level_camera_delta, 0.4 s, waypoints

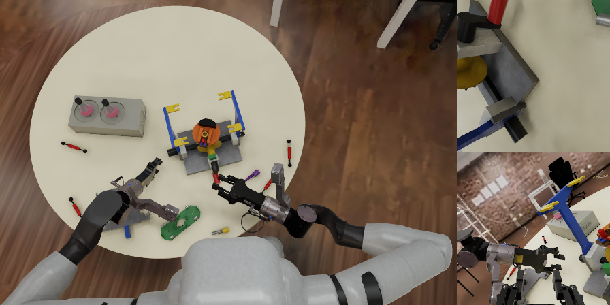R -40 983 251, -89 -4 45, 35 56 75, 36. L -263 1125 343, 29 69 66, -41 71 -57, 33. Camera 1176, -2 94 33, 100 2 0

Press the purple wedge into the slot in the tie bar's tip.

R500500500500500500501 L362421493481499517499
